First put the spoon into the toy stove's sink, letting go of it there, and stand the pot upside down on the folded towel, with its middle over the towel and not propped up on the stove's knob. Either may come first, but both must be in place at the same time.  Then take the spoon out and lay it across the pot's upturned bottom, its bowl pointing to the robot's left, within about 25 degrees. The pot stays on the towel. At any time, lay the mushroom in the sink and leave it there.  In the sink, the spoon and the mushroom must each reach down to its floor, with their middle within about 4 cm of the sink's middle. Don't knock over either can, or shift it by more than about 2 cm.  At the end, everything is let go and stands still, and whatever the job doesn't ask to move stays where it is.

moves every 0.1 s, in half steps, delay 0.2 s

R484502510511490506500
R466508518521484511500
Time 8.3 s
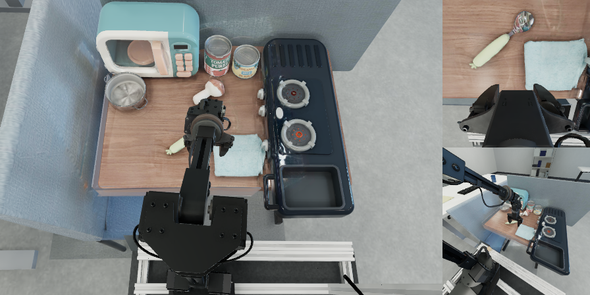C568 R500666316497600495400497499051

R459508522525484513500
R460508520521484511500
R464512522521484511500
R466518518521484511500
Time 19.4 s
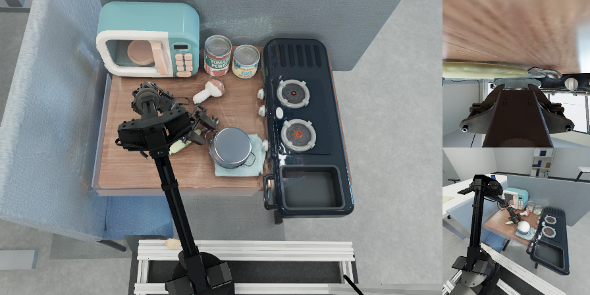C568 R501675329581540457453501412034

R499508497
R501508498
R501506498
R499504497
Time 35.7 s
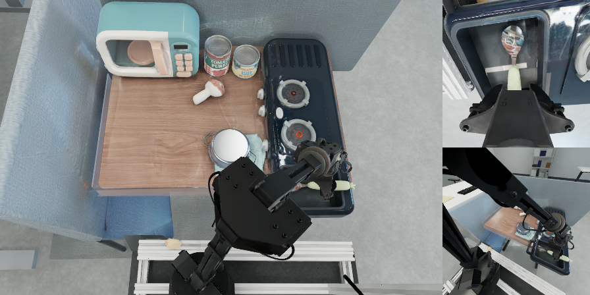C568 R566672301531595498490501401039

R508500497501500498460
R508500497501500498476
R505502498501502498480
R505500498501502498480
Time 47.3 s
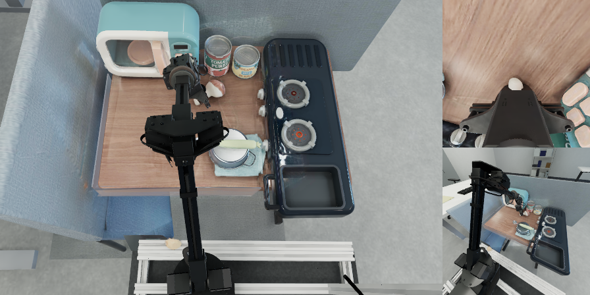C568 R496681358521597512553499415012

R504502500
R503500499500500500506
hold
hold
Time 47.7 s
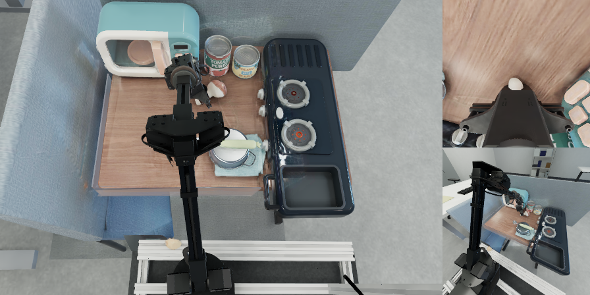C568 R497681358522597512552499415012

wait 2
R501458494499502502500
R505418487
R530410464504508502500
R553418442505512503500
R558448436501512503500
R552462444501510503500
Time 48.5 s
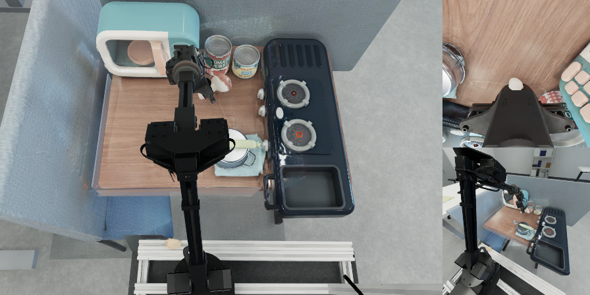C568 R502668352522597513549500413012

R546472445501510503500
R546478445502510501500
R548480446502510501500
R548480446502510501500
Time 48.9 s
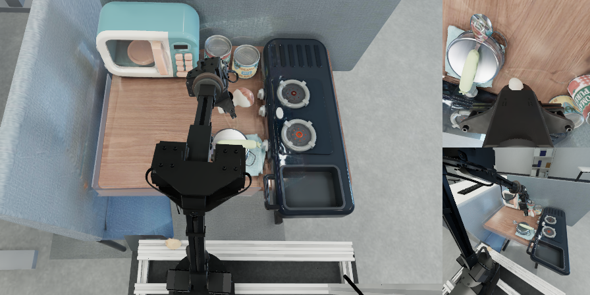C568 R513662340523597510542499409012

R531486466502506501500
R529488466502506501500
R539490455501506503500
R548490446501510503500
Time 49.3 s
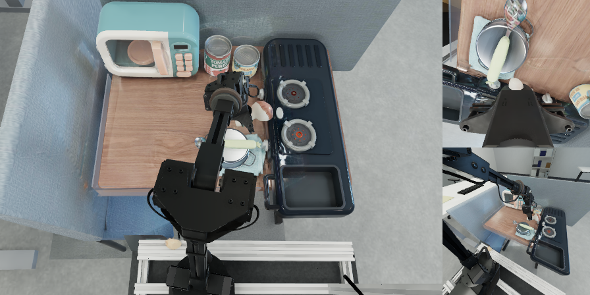C568 R520660332524597509539499408012

R531492466504508502500
R529494466504508502500
R538494452502508501500
R549494444502510501500
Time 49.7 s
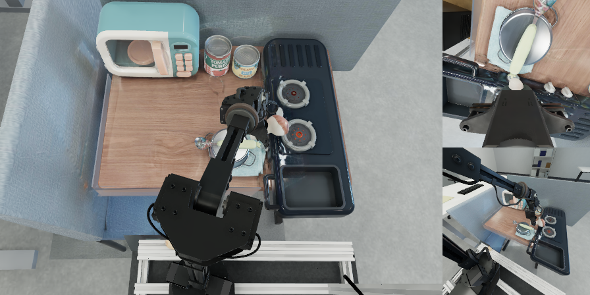C568 R528660324523597508535499406012

R531496466502508501500
R529498466502508501500
R537502454502506501500
R549500444502510501500
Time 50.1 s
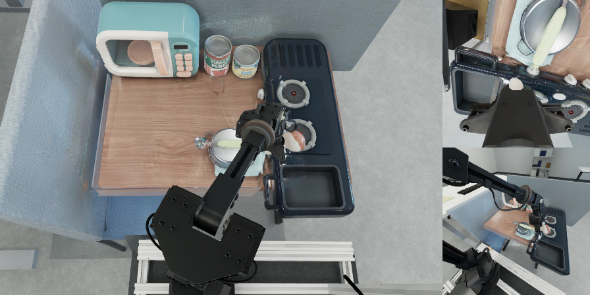C568 R536659315524597507531499405012

R532498465502510501500
R528508467501508503500
R536518458501508503500
R544524446498512504500
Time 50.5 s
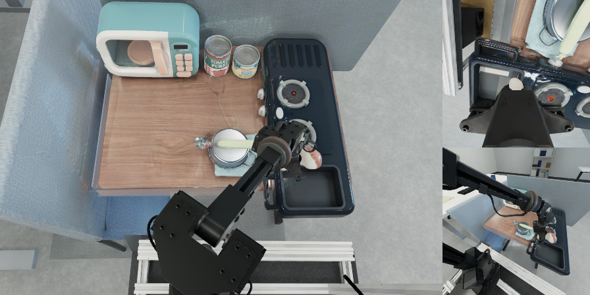C568 R543660307524597505527499404012

R528516463498508504500
R515530476499506502500
R508542484
R507542481
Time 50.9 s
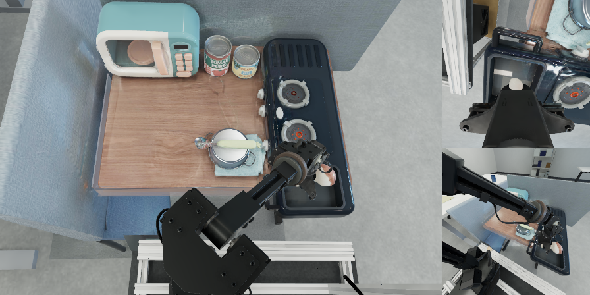C568 R551664300525597505522500403012

R506530485496502503500
R501524494
R498524499
R494522499
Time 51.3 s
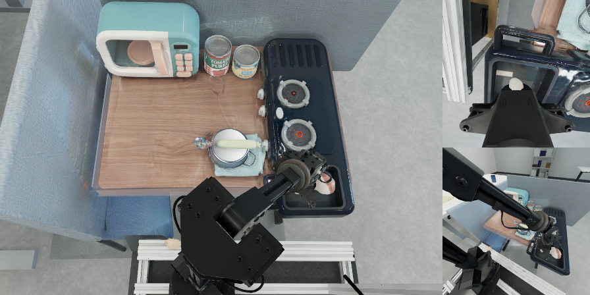C568 R552670298524597504522499402012

R494518499
R496516500
R495518502
R493518501
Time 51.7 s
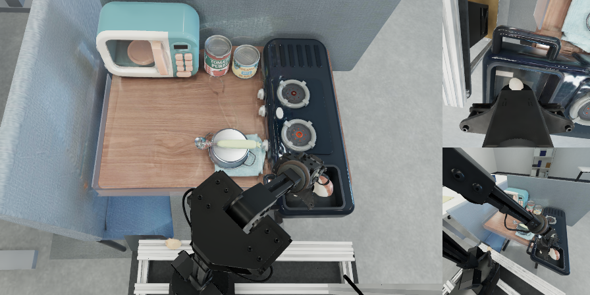C568 R553674298524597504521499402012

R493512501
R493506501
R495504502
R495504502
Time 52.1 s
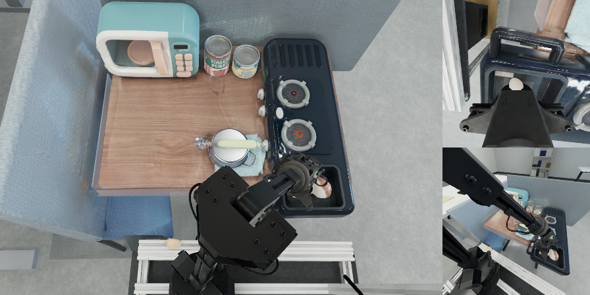C568 R552676297524597504520499402012

R495502502
R495502502
hold
hold
hold
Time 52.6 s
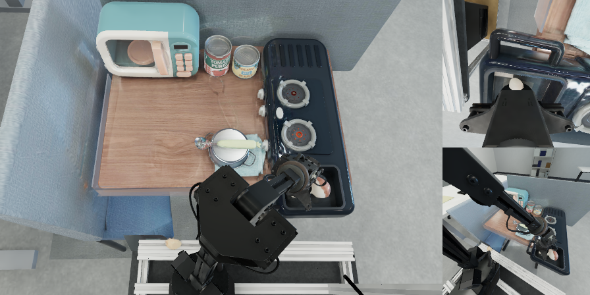C568 R552676298523597504521499402012

hold
hold
R500500500500500500526
R499500502500500500526
R501500498500502500515
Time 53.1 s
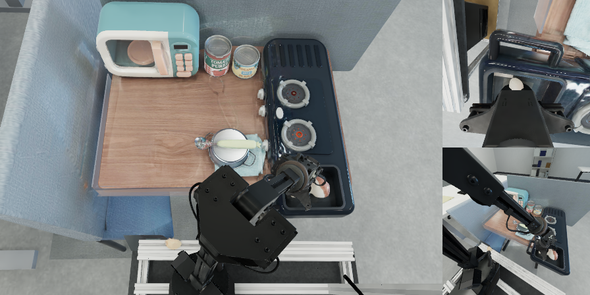C568 R552676298523597504521498402022

hold
hold
hold
hold
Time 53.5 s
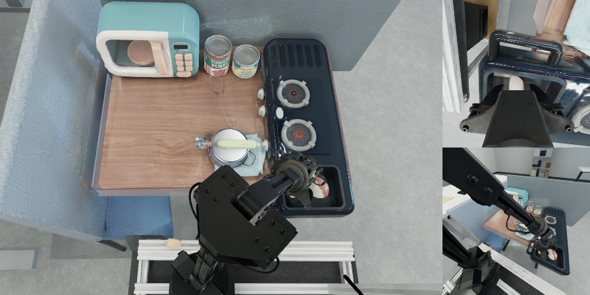C568 R552676298523597504521499402037

R495464504503500499500
R493426510506498497500
R490408515506500497500
R489408517506500497500
R489410526
R491408529505502498500
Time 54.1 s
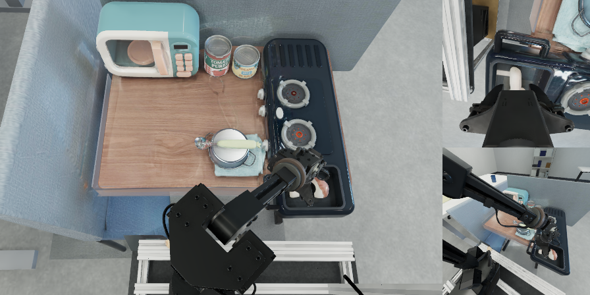C568 R550665298524597504521499402037

R495442522
R497478510
R496494503
R496494503
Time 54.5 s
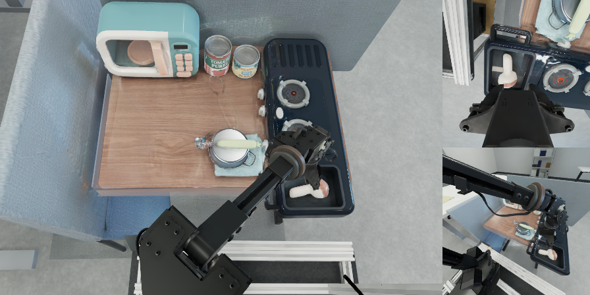C568 R549652302526596506521501402037

R497494501
R497496501
R499496502
hold
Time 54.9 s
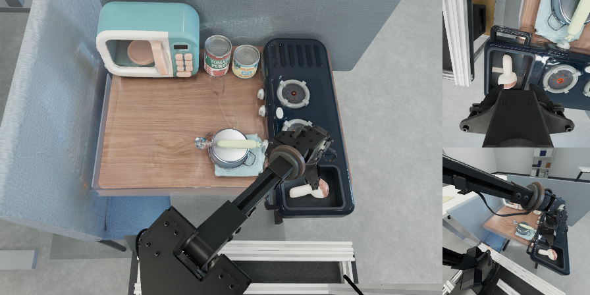C568 R549652302525597506521501402037

hold
hold
hold
hold
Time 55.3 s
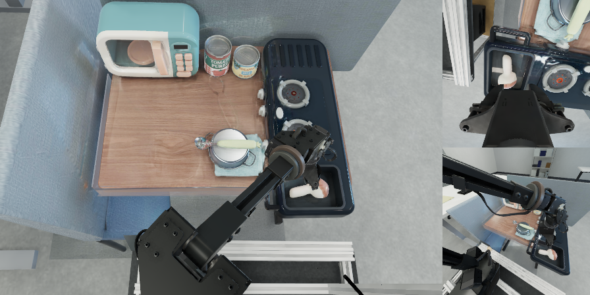C568 R549651302525597507521501402037

hold
hold
hold
hold
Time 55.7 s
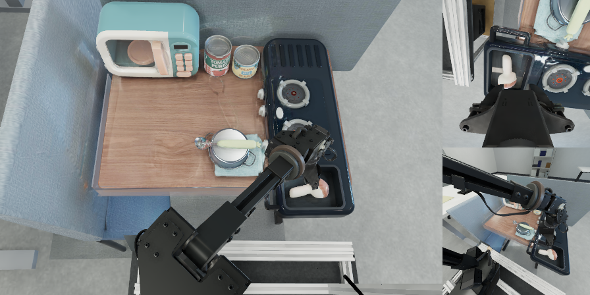C568 R549651302525597507521501402037

hold
hold
hold
hold
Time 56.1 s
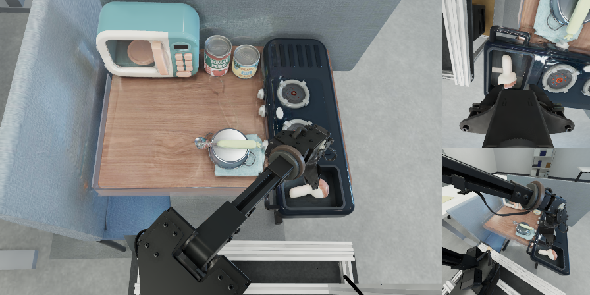C568 R549651302525597507521501402037

hold
hold
hold
hold
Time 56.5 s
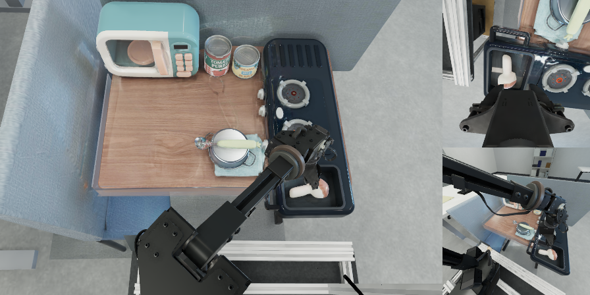C568 R549651302525597507521501402037

done
